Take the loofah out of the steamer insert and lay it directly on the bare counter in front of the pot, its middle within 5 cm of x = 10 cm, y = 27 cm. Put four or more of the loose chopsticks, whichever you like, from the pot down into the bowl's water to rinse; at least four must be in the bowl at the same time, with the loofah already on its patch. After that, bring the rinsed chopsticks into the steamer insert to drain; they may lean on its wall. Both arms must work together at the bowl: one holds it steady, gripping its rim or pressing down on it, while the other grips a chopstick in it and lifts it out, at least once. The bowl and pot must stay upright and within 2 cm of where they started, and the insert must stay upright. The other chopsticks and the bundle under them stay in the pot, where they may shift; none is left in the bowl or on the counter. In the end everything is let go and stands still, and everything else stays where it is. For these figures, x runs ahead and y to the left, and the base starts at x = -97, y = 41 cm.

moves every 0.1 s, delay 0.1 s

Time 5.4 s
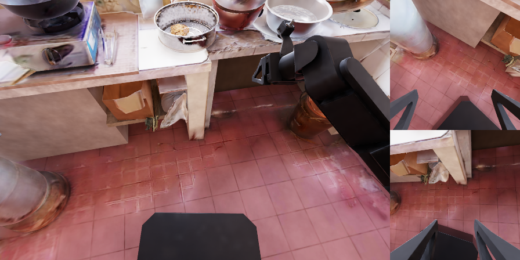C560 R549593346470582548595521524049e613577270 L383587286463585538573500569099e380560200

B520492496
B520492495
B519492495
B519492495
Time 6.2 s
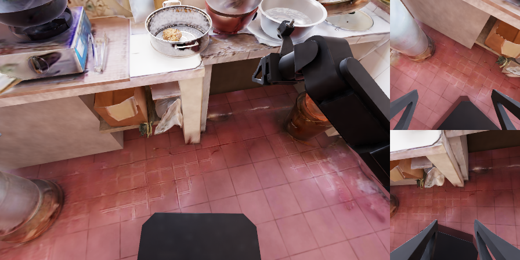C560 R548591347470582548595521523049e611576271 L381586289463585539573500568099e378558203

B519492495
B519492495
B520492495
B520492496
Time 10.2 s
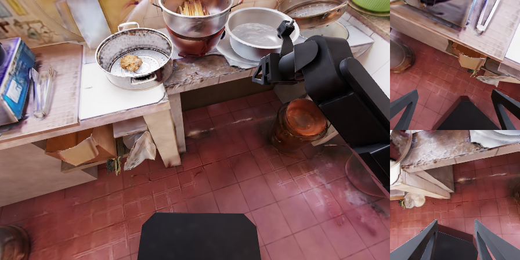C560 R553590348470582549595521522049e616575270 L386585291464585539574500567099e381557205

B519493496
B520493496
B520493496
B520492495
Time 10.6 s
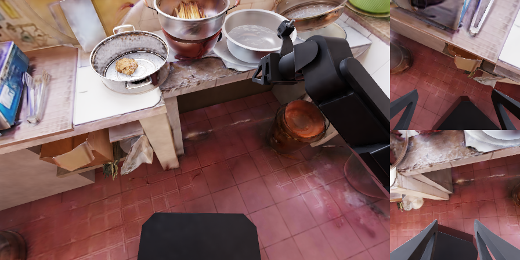C560 R548590346471582549595521522049e611575269 L381585290464585539574500567099e376557205

B520492495
B519492495
B519492495
B519492496
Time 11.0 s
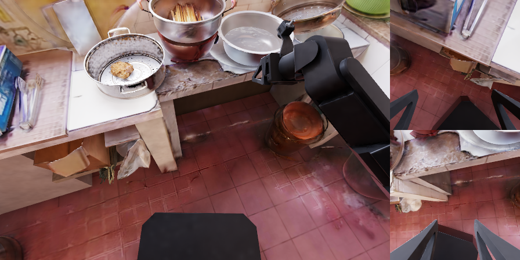C560 R547589346471582549595521522049e609574268 L379584289464585539574500567099e375556203

B519492496
B519492495
B519492495
B519492495
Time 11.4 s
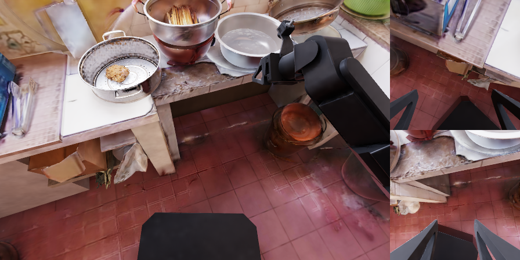C561 R547590346471582549595521521049e610575268 L380585290464585539574500567099e375557204

B520492495
B520492495
B520492496
B520492496
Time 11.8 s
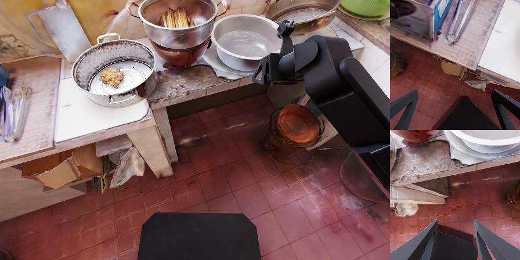C560 R548592347470582548595521523049e612577271 L381587289463585539573500568099e378559203

B519492496
B519492495
B519493495
B519493495
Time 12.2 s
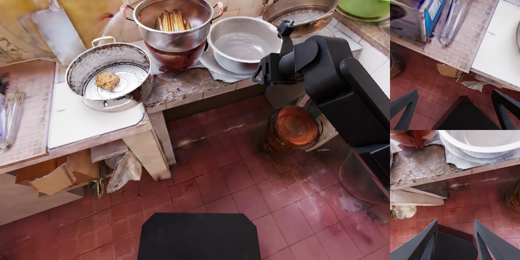C561 R550588344471582549595521521049e613573266 L383583289464585539574500567099e378555203

B519493495
B520492495
B520492495
B520492496
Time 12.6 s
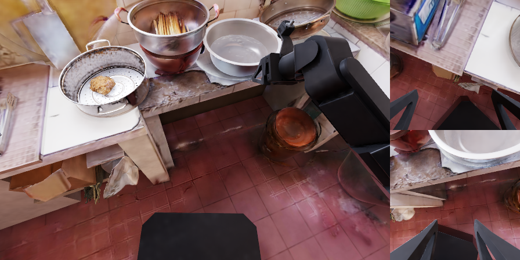C560 R547595346470582548595521522049e610580268 L380590289464585539574500567099e376562203

B520492496
B519492496
B519492495
B519492495
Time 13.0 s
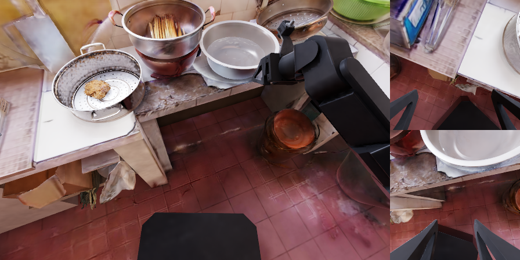C560 R550590345471582549595521522049e613575268 L383584289464585539574500567099e378557203

B519492495
B519492495
B520492495
B520492496
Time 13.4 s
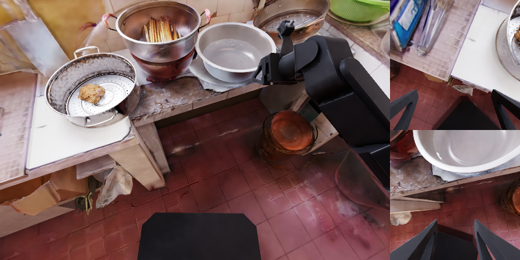C560 R550592346471582549595521521049e613577269 L383587291464585539574500567099e378559205

B520493496
B520493495
B519493495
B519492495
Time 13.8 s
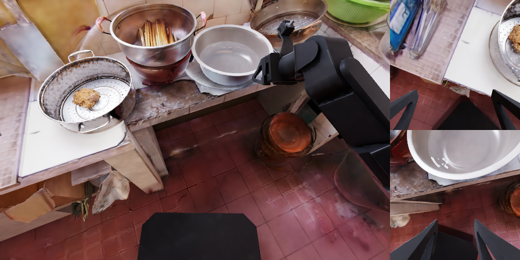C559 R549590348471582549595521522049e612575271 L382585292464585539574500567099e378557206

B519492495
B519492495
B519492496
B520492496
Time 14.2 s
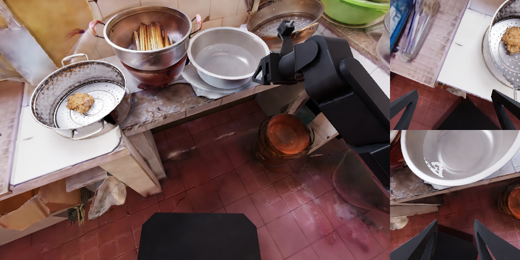C560 R547591344470582548595521522049e610576266 L380586287464585539574500567099e376558201

B520492496
B520492495
B520492495
B519492495
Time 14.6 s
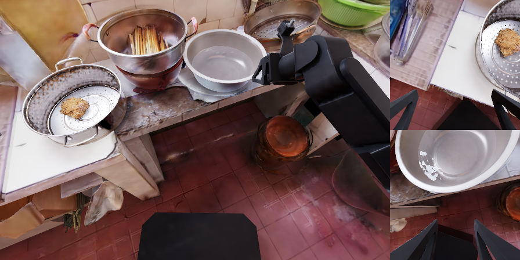C560 R548591347470582548595521522049e611576269 L381586290464585539574500567099e377558204

B519492495
B519493496
B519493496
B519493496
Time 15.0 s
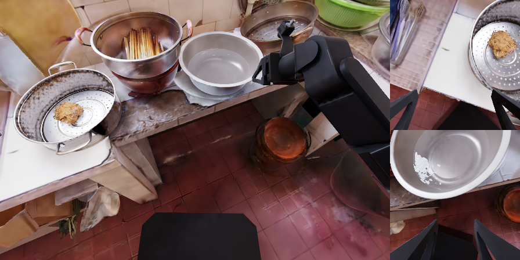C560 R547590349471582549595521522049e610575271 L380585293464585539574500567099e375557207

B520492495
B520492495
B520492495
B520492495
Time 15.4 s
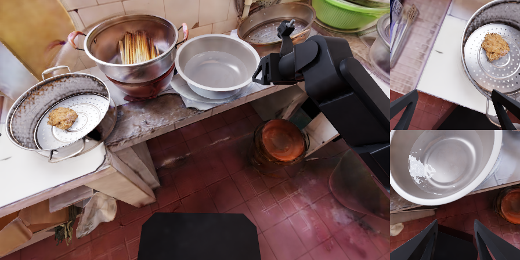C560 R547591347471582549595521522049e610575269 L380585290464585539574500567099e375558204

B519492495
B519492495
B519492496
B519492496
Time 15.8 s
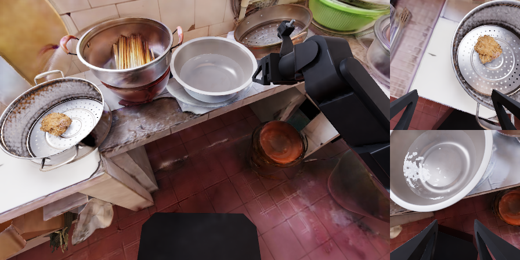C560 R549591348470582548595521523049e613576272 L383586289463585538573500568099e380558203

B520493496
B520493495
B520493495
B520492495
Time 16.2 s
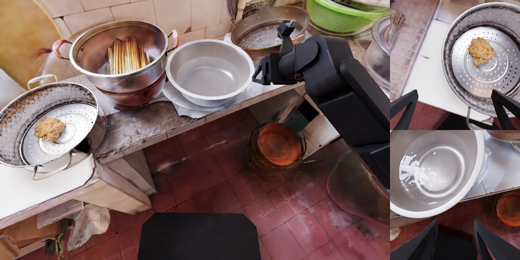C559 R549591347470582548595521522049e612576270 L382586290464585539574500567099e378558204

B519492495
B519492496
B519492495
B519492495
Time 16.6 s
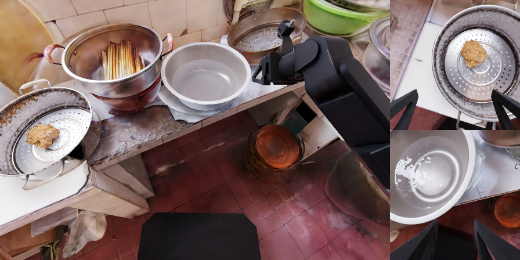C561 R552591347470582548595521523049e616576270 L386586289464585539573500568099e382558203

B520492495
B520492496
B520493496
B520493496
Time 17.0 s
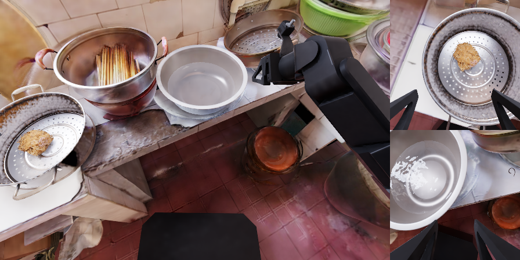C560 R549591346470582549595521522049e612576268 L382585289464585539574500567099e377558203

B519493495
B519492495
B519492495
B519492495
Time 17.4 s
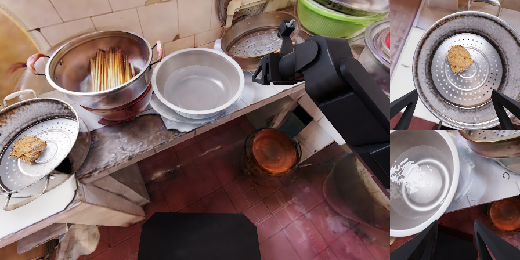C559 R548586345470582548595521523049e612571269 L381581287464585539573500568099e378553201

B520492495
B520492496
B520492496
B515494497
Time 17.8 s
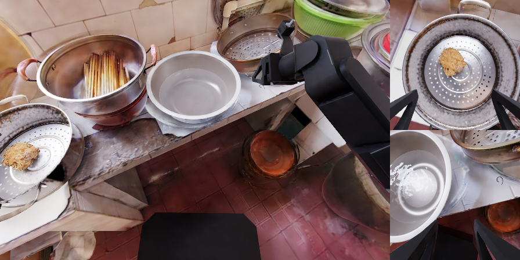C560 R548591348470582548595521523049e612575272 L382585289463585539573500568099e379558203

B510496498
B506498499
hold
hold
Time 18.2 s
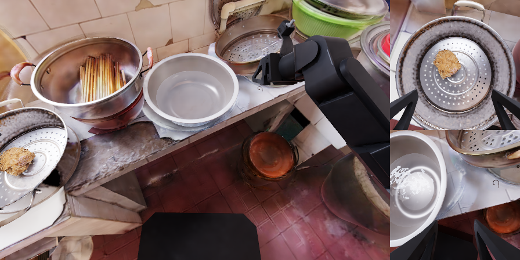C560 R549592345470582548595521522049e612576268 L382586288464585539574500567099e378559202

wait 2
L496507502501496501500
L492515504502492502500
L488527507502487502500
L483534509503482503500e502514523
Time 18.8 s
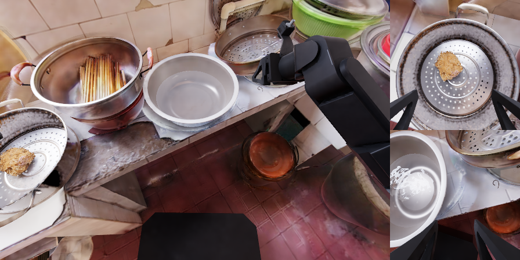C560 R549592345470582548595521522049e612576268 L380588289458582539569501572099e378560204

L491528506501489500500e499506518
L490527505499490501500
L482522508502486505500
L488524508501489502500
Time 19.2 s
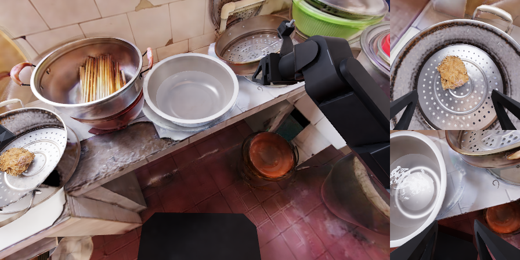C560 R549592345470582548595521522049e612576268 L375598291448579533555501584099e379564210

L493526504500490500500
L491521504501489501500
L492519507502491501500e519529509
L494517505501492501500e521529505
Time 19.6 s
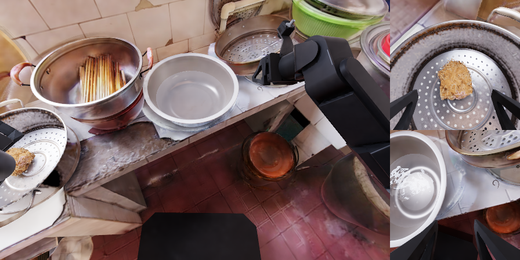C560 R549592345470582548595521522049e612576268 L371605293441576528544501590099e382571214

L497518502501492498500
L494508504501495500500
L495505503502496500500
L495507504502495500500e516518503
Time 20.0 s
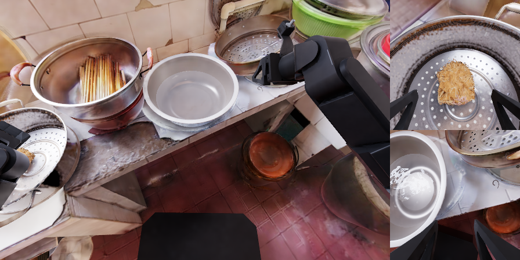C560 R549592345470582548595521522049e612576268 L370609293438575524538502592099e388578215

L497510504501494499500e519522504
L496511503502493498500
L494508503502494500500
L496505503501496499500
